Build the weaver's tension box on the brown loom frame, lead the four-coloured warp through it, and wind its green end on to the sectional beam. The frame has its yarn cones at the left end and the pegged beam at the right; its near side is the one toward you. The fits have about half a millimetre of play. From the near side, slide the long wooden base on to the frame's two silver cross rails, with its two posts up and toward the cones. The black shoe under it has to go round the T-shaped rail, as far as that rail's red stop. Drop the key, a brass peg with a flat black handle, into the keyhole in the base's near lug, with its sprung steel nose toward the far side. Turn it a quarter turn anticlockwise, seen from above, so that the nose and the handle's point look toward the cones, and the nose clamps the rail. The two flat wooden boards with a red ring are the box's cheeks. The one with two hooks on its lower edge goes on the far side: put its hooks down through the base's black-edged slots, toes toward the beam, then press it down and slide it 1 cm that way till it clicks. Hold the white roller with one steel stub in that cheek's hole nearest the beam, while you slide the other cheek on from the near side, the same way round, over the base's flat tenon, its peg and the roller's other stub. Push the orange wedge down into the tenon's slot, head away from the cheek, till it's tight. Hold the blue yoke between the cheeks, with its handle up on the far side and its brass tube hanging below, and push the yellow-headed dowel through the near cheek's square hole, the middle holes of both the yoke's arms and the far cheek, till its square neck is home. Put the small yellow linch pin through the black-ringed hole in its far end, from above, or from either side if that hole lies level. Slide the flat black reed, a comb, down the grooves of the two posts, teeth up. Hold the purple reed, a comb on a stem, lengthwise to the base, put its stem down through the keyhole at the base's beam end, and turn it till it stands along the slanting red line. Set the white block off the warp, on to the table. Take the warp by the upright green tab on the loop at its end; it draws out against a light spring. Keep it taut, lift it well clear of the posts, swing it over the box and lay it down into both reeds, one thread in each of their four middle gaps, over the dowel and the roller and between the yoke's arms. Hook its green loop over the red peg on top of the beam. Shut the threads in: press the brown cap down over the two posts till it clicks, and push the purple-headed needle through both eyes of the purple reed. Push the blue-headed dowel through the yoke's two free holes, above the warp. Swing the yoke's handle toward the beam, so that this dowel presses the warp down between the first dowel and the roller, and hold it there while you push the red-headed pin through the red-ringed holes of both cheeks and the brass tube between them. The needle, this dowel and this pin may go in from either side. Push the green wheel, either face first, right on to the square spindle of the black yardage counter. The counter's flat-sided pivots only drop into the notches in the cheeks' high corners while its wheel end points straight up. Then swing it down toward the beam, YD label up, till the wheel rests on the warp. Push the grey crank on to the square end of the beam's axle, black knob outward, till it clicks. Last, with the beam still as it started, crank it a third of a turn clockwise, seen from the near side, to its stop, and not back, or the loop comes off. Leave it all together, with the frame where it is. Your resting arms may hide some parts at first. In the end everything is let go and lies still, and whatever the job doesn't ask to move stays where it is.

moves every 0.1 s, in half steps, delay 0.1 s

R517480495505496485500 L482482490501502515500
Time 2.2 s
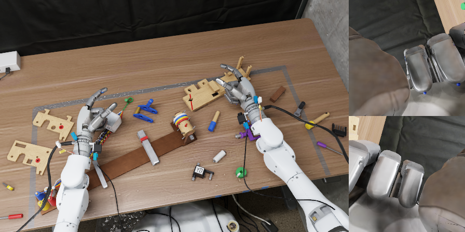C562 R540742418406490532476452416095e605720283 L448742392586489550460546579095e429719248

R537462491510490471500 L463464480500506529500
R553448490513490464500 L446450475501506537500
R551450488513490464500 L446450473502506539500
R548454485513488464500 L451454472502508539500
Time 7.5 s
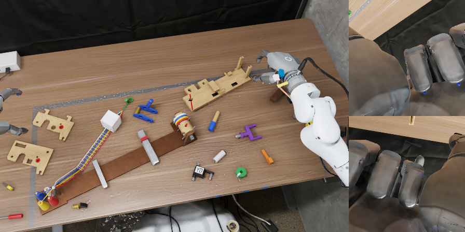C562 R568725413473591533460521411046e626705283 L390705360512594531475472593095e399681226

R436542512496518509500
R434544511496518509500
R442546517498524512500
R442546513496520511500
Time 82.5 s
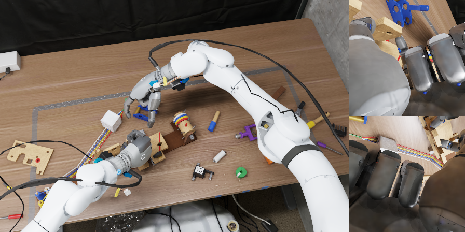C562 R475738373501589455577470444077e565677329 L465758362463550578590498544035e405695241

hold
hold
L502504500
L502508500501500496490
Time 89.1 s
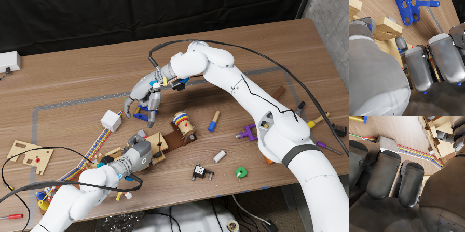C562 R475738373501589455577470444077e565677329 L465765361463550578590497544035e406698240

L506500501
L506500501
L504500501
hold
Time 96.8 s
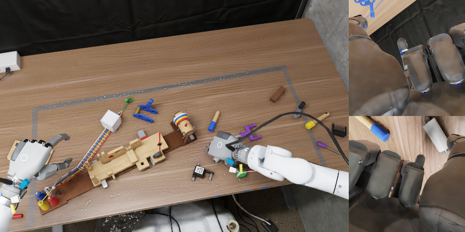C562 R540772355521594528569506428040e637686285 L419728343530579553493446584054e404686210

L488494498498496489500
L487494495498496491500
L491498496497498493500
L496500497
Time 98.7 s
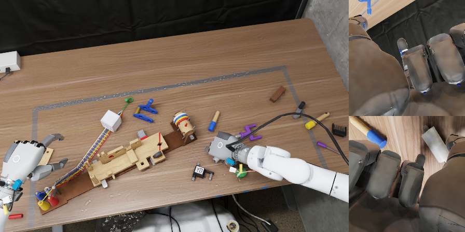C562 R541778357521594528569506428037e636690284 L417727342534578552488448585054e404686210

R500510500
R500508500500500500491
R500506502502500500491
R500506500
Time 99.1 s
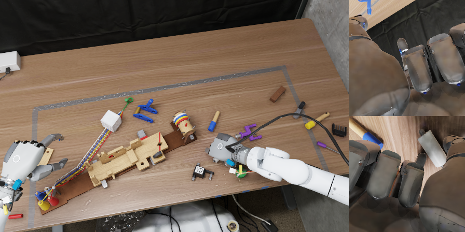C562 R542780357521593528569506428027e635692282 L417727342534578552488448585054e404686210

R498506498
R498504498498500502473
R498502498498500502473
R500500500500500500485
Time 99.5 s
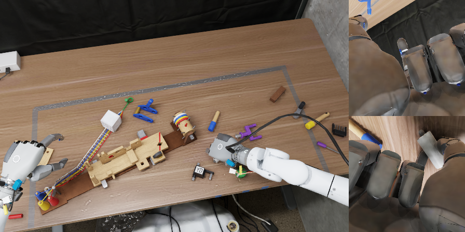C562 R542780357521594528569506427018e635693282 L417727342534578552488448585054e405686209

R500500500500500500485
R498500500500500500485
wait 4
R500472500 L473508505497486495500
R500444500 L445516509494474491500
R500422512 L434522505492470490505
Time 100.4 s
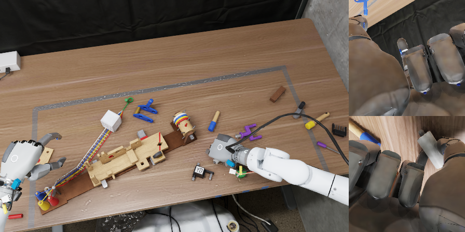C562 R542777355521594526569505427018e636690283 L411728343532578554479451584054e405687208

R498416520 L438520504492474490505
R496422520 L444516503494478491500
R494424527e501490504 L442518503494478491500
R491426535e496500507 L438520504494476491500
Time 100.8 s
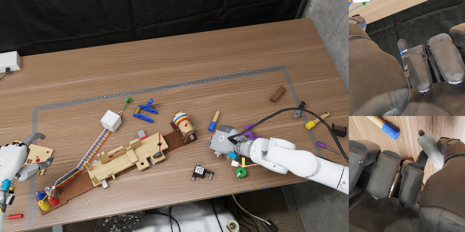C562 R541763358522594527569505428018e638685285 L400732344529579554462457582057e407689206

R488424540 L436522503493476493500
R494450529 L463512503497486495500
R493448533 L463514503497484495500
R491444535 L448520504493480493500
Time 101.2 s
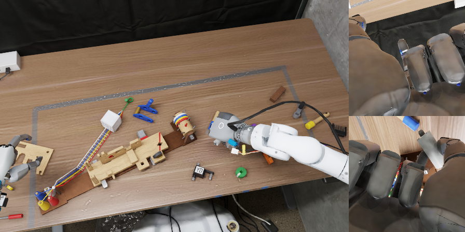C562 R540753362522594526569505428018e637685287 L390735345525580555450462577057e408690206

R486428550e480516527 L440526504494476491500
R490448537e485518515 L463514503497486495500
R489448534 L463518503495486493500
R490444537 L448524506494478491500
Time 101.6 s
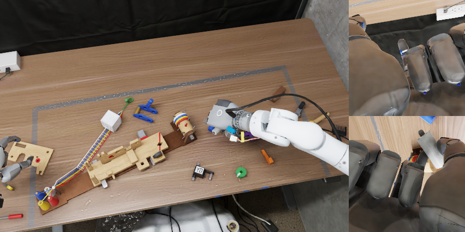C562 R538743368522594526569505428018e634687292 L381739346523580555439468572057e409692206

R488434547 L440528504494476491500
R489436545 L444532505494476491500
R490440537 L439536508494472491500
R492452529 L452532507494478491500
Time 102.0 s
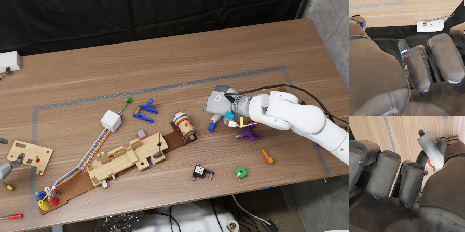C562 R536732375521594527569505427018e630686297 L369745347517582555424476561058e410695209

R496472518 L458536508494478491500
R499490506 L449542510492472490500
L463534509494478491500
L469538512496478491500
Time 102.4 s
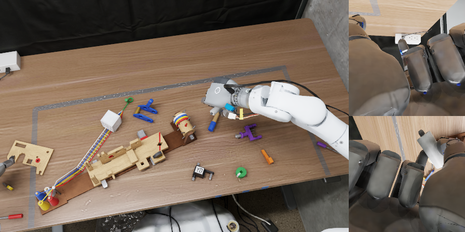C562 R535728378521594528569506427018e629686299 L360753348514584553414484549058e411700213

L463550513492470488500
L478540510494478491500
L493534515498482491500
L489538512496480491500
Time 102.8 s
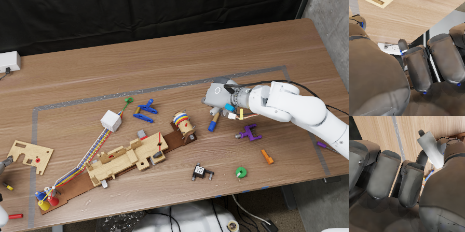C562 R535728377521594528569506428018e629686299 L354760350511585551407491535058e413704219

L494544511494480491500
L496524509497488495500
L500520510
L498522508500496500500
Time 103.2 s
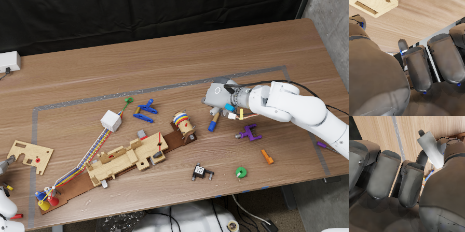C562 R535728378521594528569506428018e629686299 L353767352510586550404496526058e415708224

L501524506
L503520505498496498500
L501516504
L501516504
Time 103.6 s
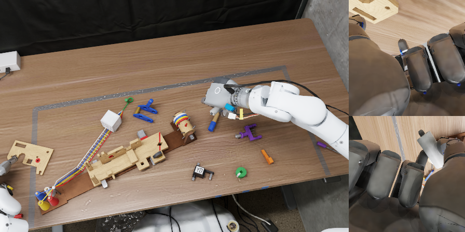C562 R535728378521594528569506428018e629686299 L354770353510586550403497524058e416709226

L499516504
L499516504500496500500
L500508502
L502504500
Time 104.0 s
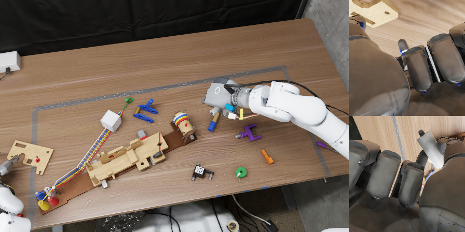C562 R535728378521594528569506428018e629686299 L354773354509586550403497523058e416710228

hold
hold
L499514504500500500495
L500526508500500500495
L501530506
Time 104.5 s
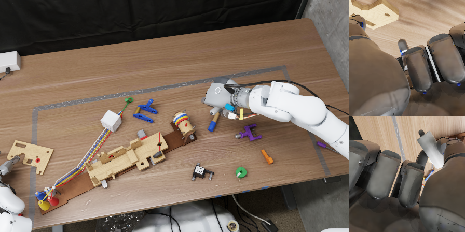C562 R535728378521594528569506428018e629686299 L353775354509586550403497523056e417711229

L501516504
L501512504
L501512506
L503516505
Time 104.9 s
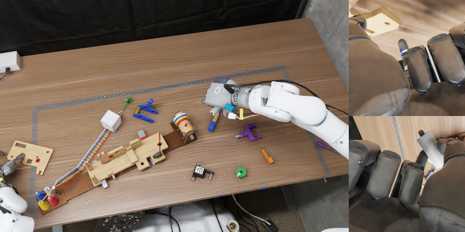C562 R535728378521594528569506428018e629686299 L354778355509586550403497523056e418712231

L501516504
L501510504
L502508502500500500491
L500508502500500500491
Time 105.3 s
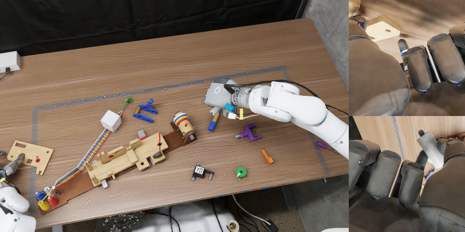C562 R535728378521594528569506428018e629686299 L354780356509586550403497523050e419713233

L500508502
L500506502
L502502502500500500460
L502502500500500500460
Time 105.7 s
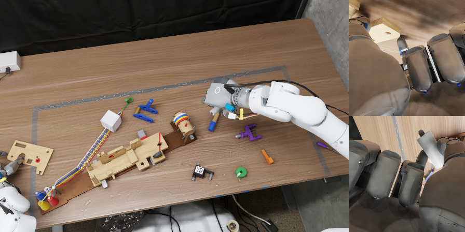C562 R535728378521594528569506428018e629686299 L354781356509586550403497523035e419713234

L502504498500500500468
L500502500500500500468
L500502500500500500468
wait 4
R489472496493508503490 L500472498
R475444493485514503490 L500440498
R459416492483520505490 L500414502499512514490
